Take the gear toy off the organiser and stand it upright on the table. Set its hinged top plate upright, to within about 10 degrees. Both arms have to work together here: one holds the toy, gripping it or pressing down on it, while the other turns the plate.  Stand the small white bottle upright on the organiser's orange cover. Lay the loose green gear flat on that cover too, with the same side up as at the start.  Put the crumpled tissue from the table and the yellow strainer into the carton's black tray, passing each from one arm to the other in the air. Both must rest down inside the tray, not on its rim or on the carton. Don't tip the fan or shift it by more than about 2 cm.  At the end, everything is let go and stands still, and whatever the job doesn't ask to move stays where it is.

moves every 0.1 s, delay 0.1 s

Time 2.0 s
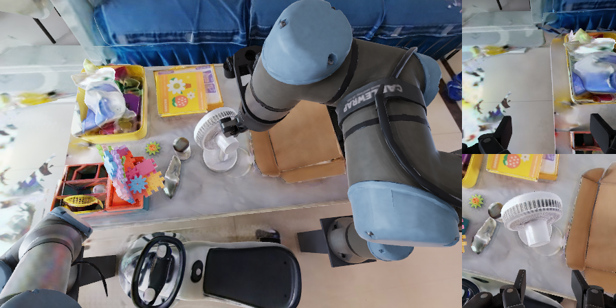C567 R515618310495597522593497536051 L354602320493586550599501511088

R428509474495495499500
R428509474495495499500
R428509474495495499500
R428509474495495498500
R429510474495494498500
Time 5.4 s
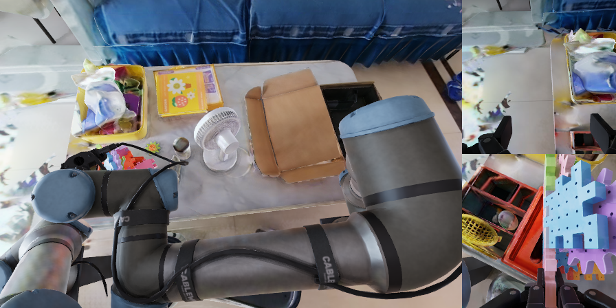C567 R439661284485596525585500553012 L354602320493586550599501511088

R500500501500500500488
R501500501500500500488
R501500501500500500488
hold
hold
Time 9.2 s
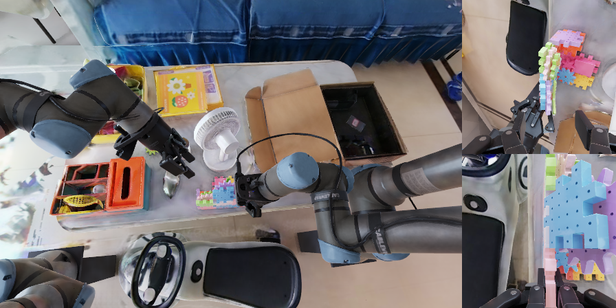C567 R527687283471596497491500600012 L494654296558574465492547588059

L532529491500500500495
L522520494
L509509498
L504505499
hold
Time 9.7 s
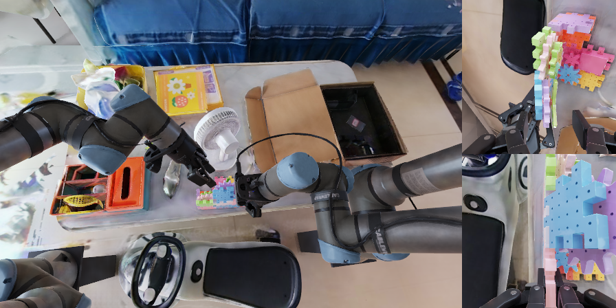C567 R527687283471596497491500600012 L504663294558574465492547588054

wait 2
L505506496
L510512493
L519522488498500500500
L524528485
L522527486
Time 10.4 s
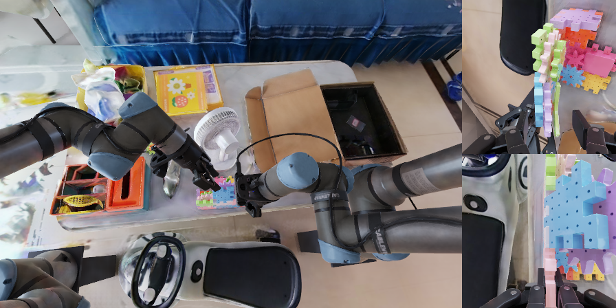C567 R527687283471596497491500600012 L510669291558573464492549587054

L516520489
L507510495500500500460
L503504497500500500460
L500500500500500500460
L500500500500500500464
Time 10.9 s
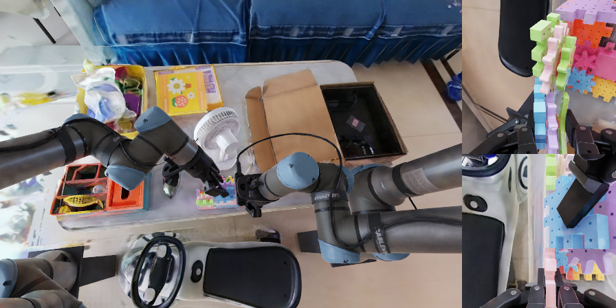C567 R527687283471596497491500600012 L514675288558573464492549587035

L500500500500500500466
L500500500500500500466
L500500500500500500466
hold
L501499499503500501490
L501498498507500501490
L501497496513500501490
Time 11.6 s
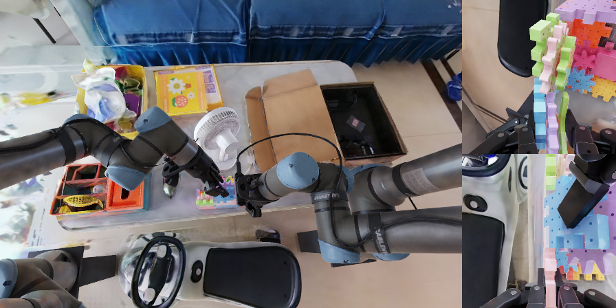C567 R527687283471596497491500600012 L514674288557575467492545589034

L500496495517501501490
L500496494519501502490
L501496494519500502490
L501496494519500502490
L501496493519500502490
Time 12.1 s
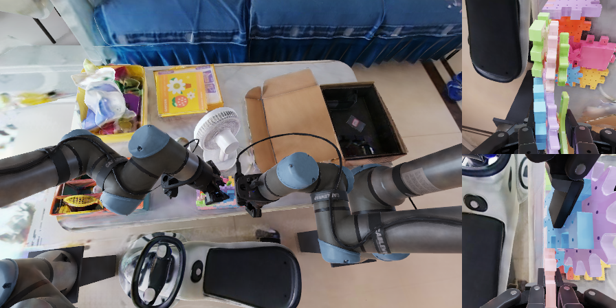C567 R527687283471596497491501600012 L514673286556582487492521597034

L500497494515500501490
L500498495512500501490
L500499497506500500490
hold
hold
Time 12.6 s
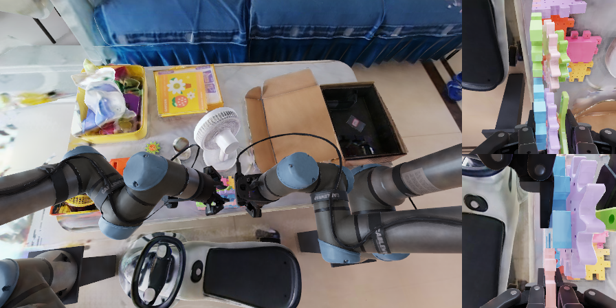C567 R527687283471596497491501600012 L514672284554584504491501600034

hold
hold
R500500501500500500526 L500499499500500500524
R500499501500500500526 L500499499500500500524
R500500500500500500526 L500499499500500500524
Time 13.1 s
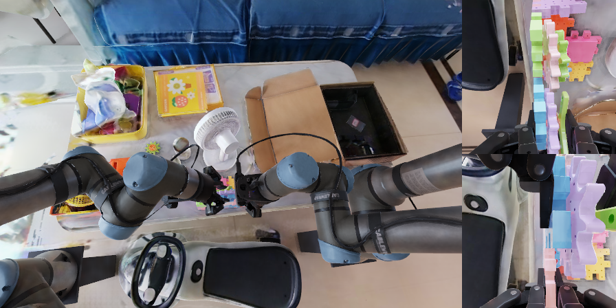C567 R528687283472596497491501600021 L514672284554584504491501600042

R499499500501500501517 L500500500500500500516
R500492500501500501505 L497492499
R502485501 L494485499
R505464501 L486467500
R507449501 L480454501500499500500
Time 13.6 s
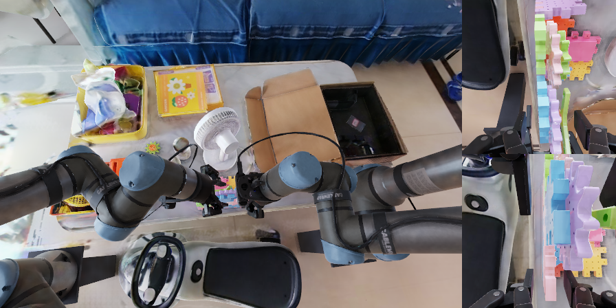C567 R528684283472596498491500600038 L512669284554584504491501600058

R504432503 L469459506500489502500
R501427505 L463475510499480503500
R485427511499500503500 L454493515499469505508
R473432514499500505500 L451499517499465506508
R456442519499500506517 L449502518499462506509
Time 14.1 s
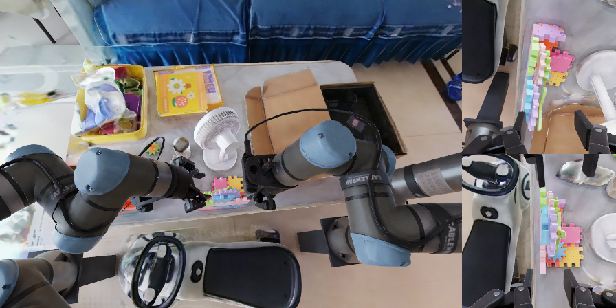C567 R525651286469595497491501600038 L494657288545587520458501591066

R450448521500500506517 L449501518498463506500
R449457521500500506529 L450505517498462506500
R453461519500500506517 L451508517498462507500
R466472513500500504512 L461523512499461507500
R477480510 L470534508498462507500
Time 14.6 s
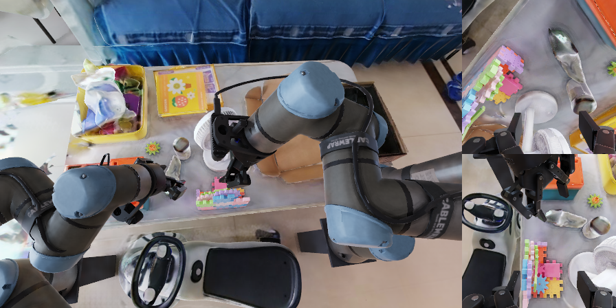C567 R504631295461592497491500600067 L472660297517591537414496550067

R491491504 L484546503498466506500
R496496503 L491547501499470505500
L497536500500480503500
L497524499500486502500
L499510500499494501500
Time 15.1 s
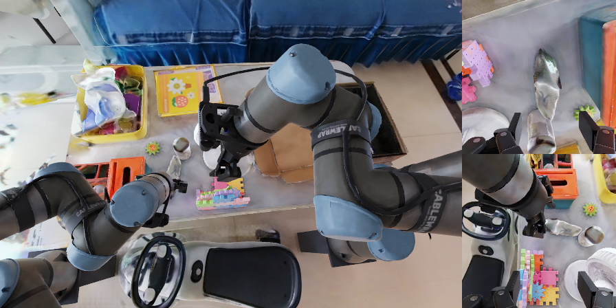C567 R502629296461592497491500600067 L467678297495592538401490510067

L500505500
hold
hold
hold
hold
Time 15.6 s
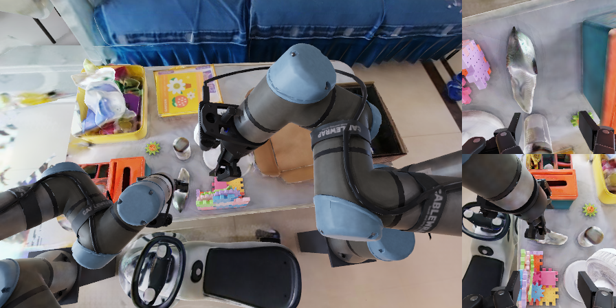C567 R502629296460592497491500600067 L467679297493592537401489508067

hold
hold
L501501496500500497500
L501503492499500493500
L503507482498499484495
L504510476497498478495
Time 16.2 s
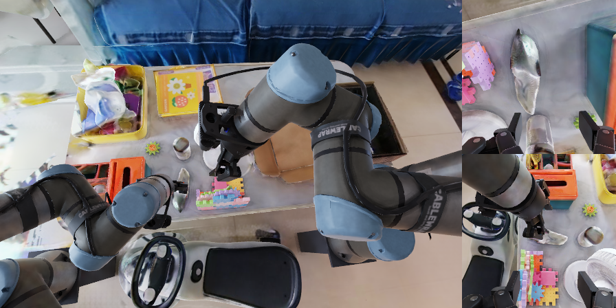C567 R502629296460592497491500600067 L467680295499593537400496508067

L507517476497498477500
L508523481497498480500
L510536493498499489500
L511546502499499496500
L510546507
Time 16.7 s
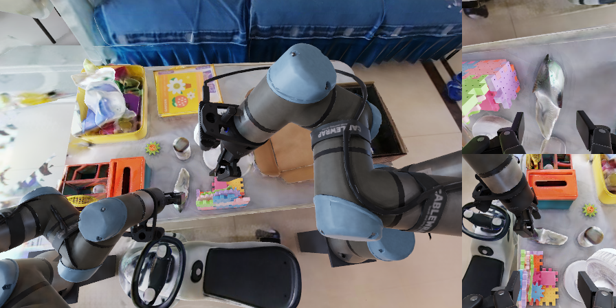C567 R502629296460592497491500600067 L472693289524591533403524505062

L509538505
L506527503
L505522502
L502511501500500500460
L501504500500500500460
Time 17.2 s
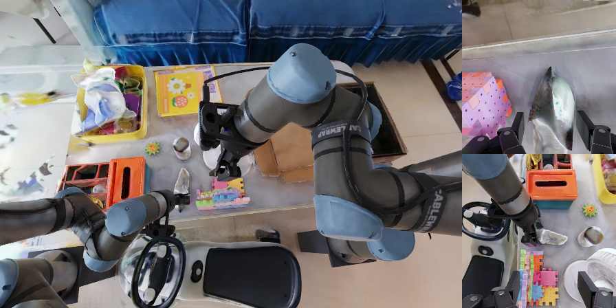C567 R502629296460592497491500600067 L475706291524591533403524505061

L500499500500500500460
L500500500500500500460
L500500500500500500460
L500500500500500500460
L500500499500500500460
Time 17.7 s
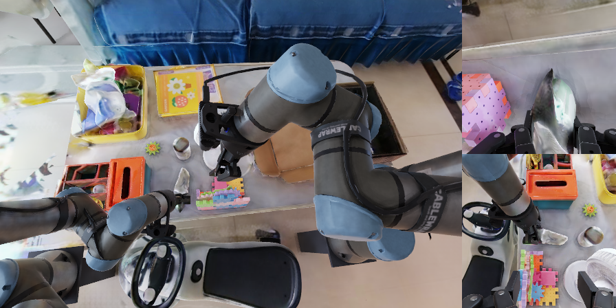C567 R502629296460592497491500600067 L475705291524591533403524505040

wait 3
L499492499
L498484500
L495462500500503500490
L494446501500506499490
L495434501500517499490
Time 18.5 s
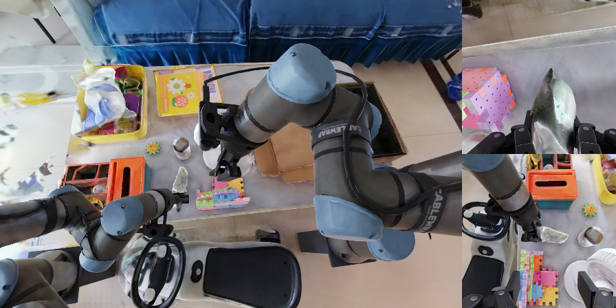C567 R502629296460592497491500600067 L473694290525591532403524508040

L497435501500525500490
L499436502501533500490
L500438502501535500490
L503444504501539499490
L505448504500541500490
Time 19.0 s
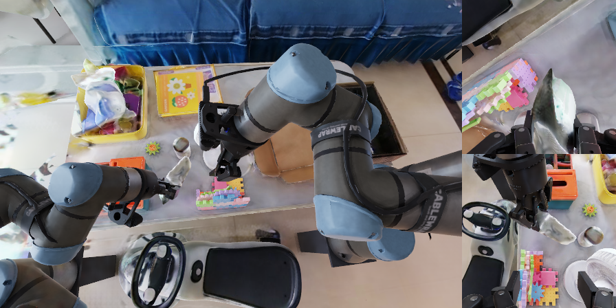C567 R502629296460592497491500600067 L473666291537591516419524554040

L510457505500544500490
L513462506500546500490
L515471506500545499490
L514475507500543499490
L510484505500531500490
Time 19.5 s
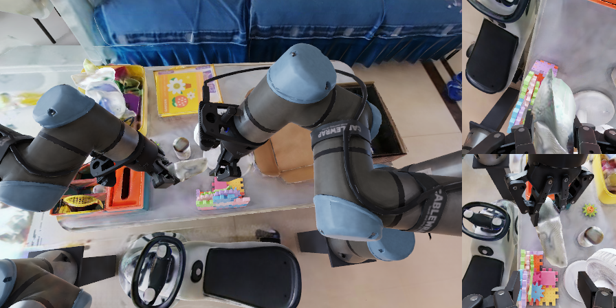C567 R502629296460592497491500600067 L478650293540591490468524592040

L507489503500521500490
L503496500500509500490
L502498500500504500490
hold
hold
